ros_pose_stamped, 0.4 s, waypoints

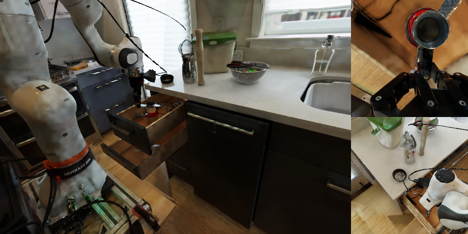R 418 193 -38, -10 10 -99, -70 -71 0, 18. Camera -64 -567 365, 61 61 -51, 65 -75 -13
pose: {position: {x: 0.4182, y: 0.1933, z: -0.0384}, orientation: {x: -0.923, y: 0.378, z: 0.064, w: 0.026}}
gripper: {position: 0.0176}

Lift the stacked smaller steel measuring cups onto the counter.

pose: {position: {x: 0.4433, y: 0.1876, z: 0.0572}, orientation: {x: -0.917, y: 0.399, z: 0.022, w: 0.011}}
gripper: {position: 0.0004}
